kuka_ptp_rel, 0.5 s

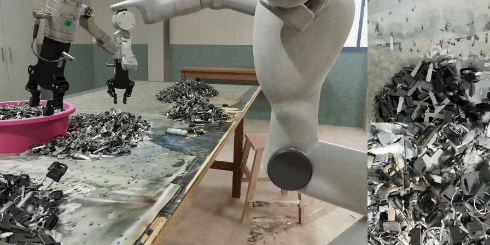R joints 104 14 -128 -53 28 -13 68, 566 -131 107, 7 2 -100, 72 69 7, 25. L joints -126 70 129 -104 -10 18 -62, 462 348 177, 37 -1 -93, -91 19 -37, 36. Camera -18 879 294, 32 -92 -23, -94 -33 1

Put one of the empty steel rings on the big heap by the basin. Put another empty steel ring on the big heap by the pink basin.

R: PTP_REL {A1 -1.69, A2 -6.33, A3 0.02, A4 4.86, A5 -7.29, A6 -16.82, A7 -3.42}
R: GRIP(14.3)
L: PTP_REL {A1 -0.02, A2 0.03, A3 0.12, A4 0.13, A5 -0.13, A6 -0.15, A7 -0.04}
L: GRIP(35.9)
